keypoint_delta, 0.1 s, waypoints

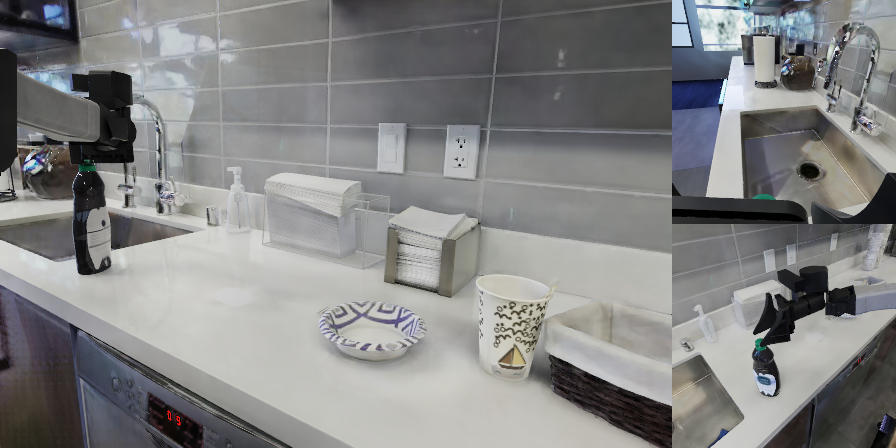R -476 77 862, -64 9 76, 77 1 64, 54. Camera 304, 1 22 98, 100 -2 0

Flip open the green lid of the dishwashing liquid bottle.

R505499528467501417419501443
